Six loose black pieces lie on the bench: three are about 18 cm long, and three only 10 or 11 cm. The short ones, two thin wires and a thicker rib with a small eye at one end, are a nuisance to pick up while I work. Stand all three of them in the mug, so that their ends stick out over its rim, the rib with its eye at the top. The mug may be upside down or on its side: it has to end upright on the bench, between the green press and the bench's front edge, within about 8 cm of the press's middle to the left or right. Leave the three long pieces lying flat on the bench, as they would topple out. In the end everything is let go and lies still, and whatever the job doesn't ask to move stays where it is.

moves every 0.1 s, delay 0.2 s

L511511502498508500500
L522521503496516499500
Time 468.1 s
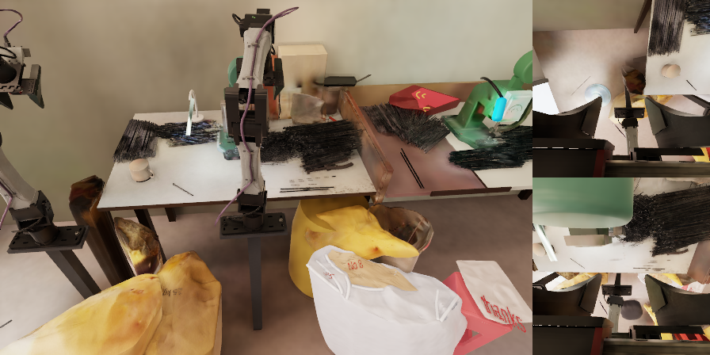C542 R495626483495588547600502508087 L319624467496588548600501507087

L520519503496515499500
L523517503498518499500
L526517504498521499500
L533523503496526499500
L535521502496529499500
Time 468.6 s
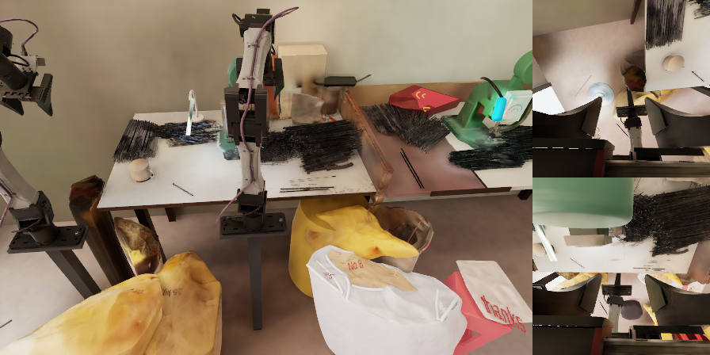C542 R495626483495588547600502508087 L325633468502591541600502491087

L532520502495529500500
L531521501494529500500
L530523501493528501500
L530525499492528501500
L529523499492528502500
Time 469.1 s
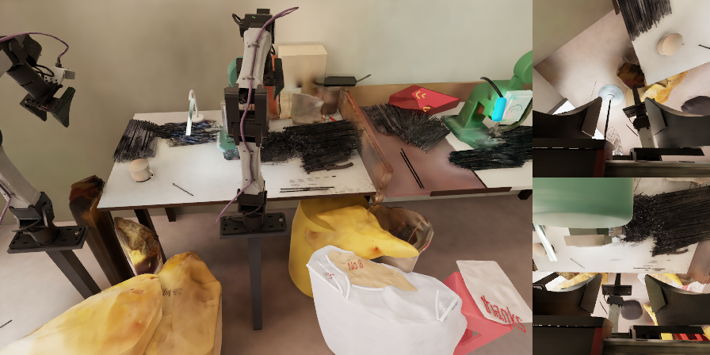C542 R495626483495588547600502508087 L336642469512594531591502458087

L528522498492528502500
L528521497492528503500
L527521496492528504500
L526521495492528505500
L524521495492527506500
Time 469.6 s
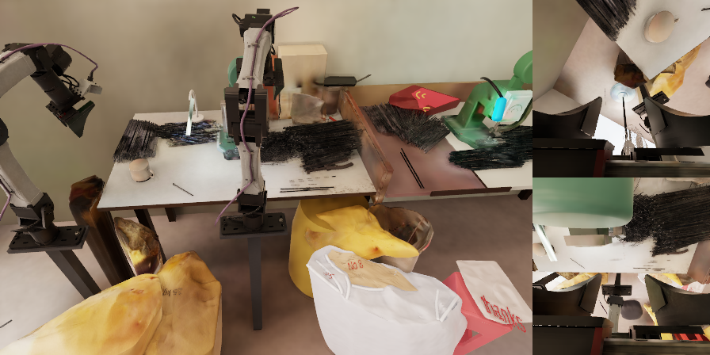C542 R495626483495588547600502508087 L347650469515597518571502430087

L522521495492527508500
L520521495493527509500
L520521495493527510500
L519520495494526511500
L520521496495526512500
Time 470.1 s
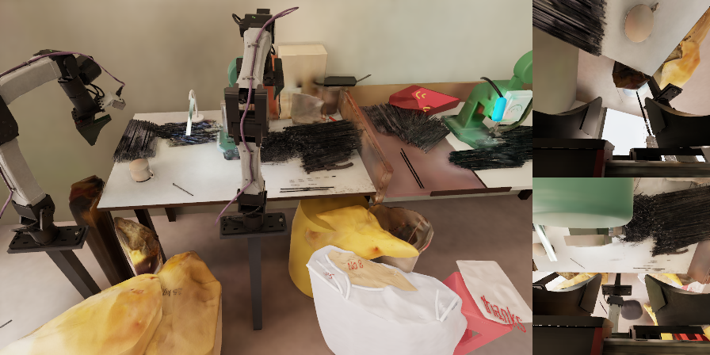C542 R495626483495588547600502508087 L358657470512599507543501410087

L520520497495526512500
L521520499496526512500
L521520500497526512500
L523519502498527512500
L525518504499527512500
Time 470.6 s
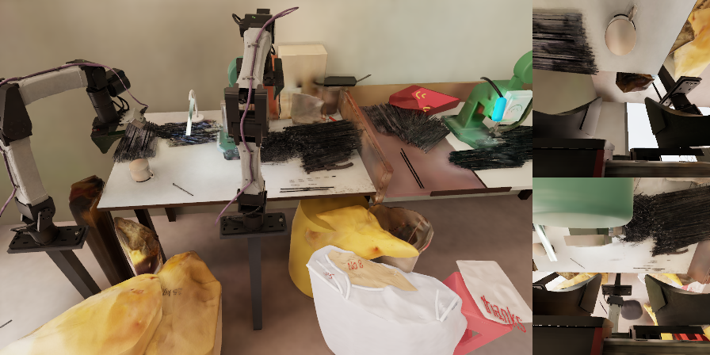C542 R495626483495588547600502508087 L369665470501600500511500401087

L526518506500526512500
L526516508501524511500
L519511507501519509500
L511511506501514507500
L504511505501510505500
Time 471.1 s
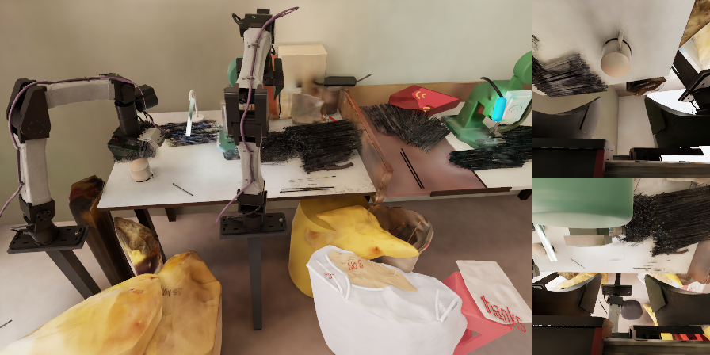C542 R495626483495588547600502508087 L381674471489599502480500402087

L501513504500507505500
L500515501499506505500
L498517497497506506500
L498516495497505506500
L498514495497505506500
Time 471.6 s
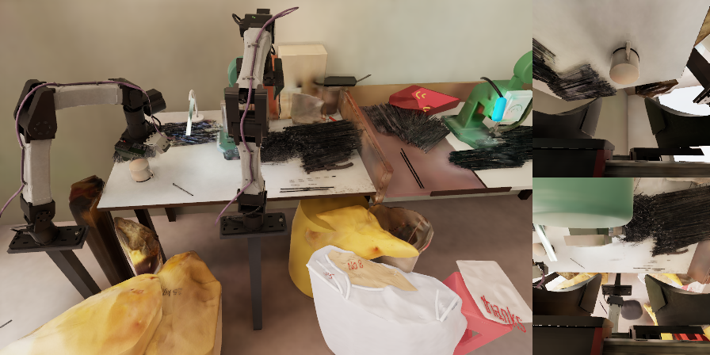C542 R495626483495588547600502508087 L384678474489599507473503404087

L498514495497505506500
L497514495497505506500
L495512495497504506500
L495509494497503506500
L494507494496503505500
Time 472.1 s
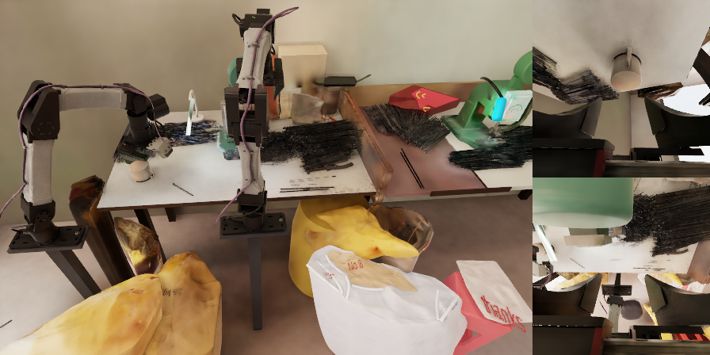C542 R495626484495588547600502508087 L385681475488599508469504405087

L494506493496502505500
L494506493496502505500
L493506492496502505500
L493506492496502505500
L493506492496502506500
L493505492496502505500
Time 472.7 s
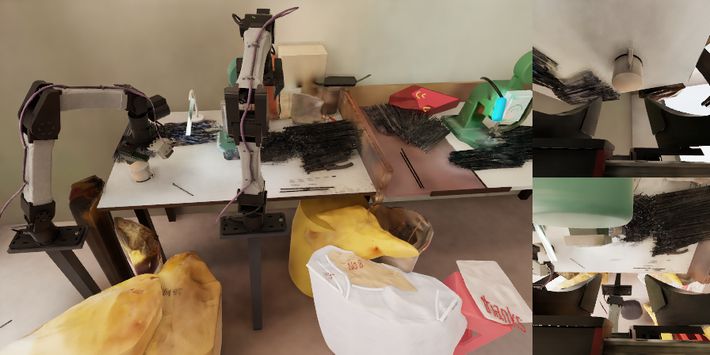C542 R495626484495588547600502508087 L385681475488599508469504405087

L493505493496502505500
L494505492496502505500
L494505492496502505500
L493505492496502505500
L493505492496502505500
L493505492496502505500
L493505492496502505500
L494504492496502505500
L494504493496501505500
L494503493496501505500
L494502494496501504500
L494500494497501504500
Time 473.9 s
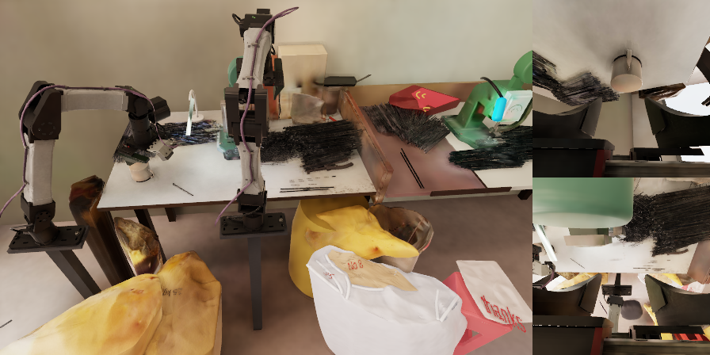C542 R495626484495588547600502508087 L385683475487599508468503405087

L494500494497501504500
L494500494497500504500
L494500494497500504500
L494500494497500504500
L495500494497500503500
L491506496497500503500
L487513499497500503500
L485520501497500503500
L486523505
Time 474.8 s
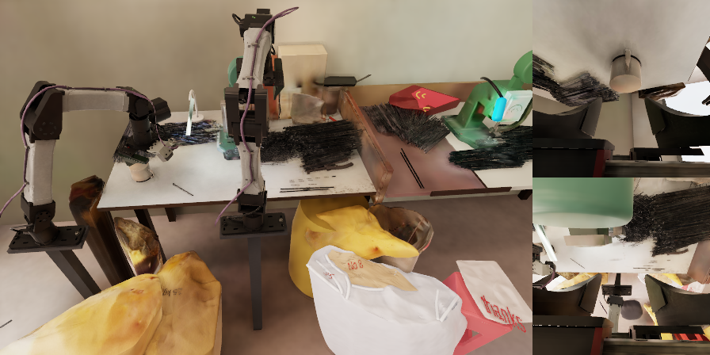C542 R495626484495588547600502508087 L384684474485599506467501406087

L492524507
L498525507
L504522505
L506520504
L506515502
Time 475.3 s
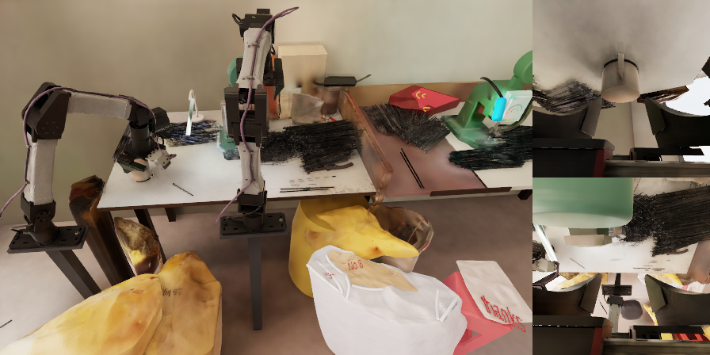C542 R495626484495588547600502508087 L381693474482598504467497406087

L505512502
L504508501501500499469
L503505500501500499469
L501503499501499500482
L501503499501499500486
